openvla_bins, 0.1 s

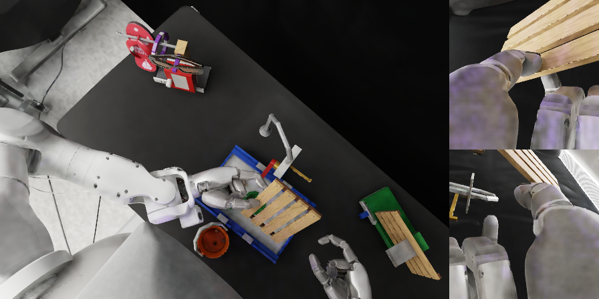R 203 223 736, -80 -58 18, -58 63 -52, 31, tips -43 -79 196, -40 -119 196, -19 -80 96, 0 -82 92, 20 -87 81. L 77 108 715, 83 48 -28, 54 -58 61, 4, tips -37 94 189, -36 103 190, -17 78 100, 1 80 93, 21 83 84. Camera 998, 0 -21 -98

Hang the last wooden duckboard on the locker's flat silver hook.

126 127 126 131 122 132 84 128 128 128 128 128 128 128 128 128 128 128 128 128 128 128 128 128 128 128 128 128 0 128 128 128 128 128 128 128 128 128 128 128 128 128 128 128
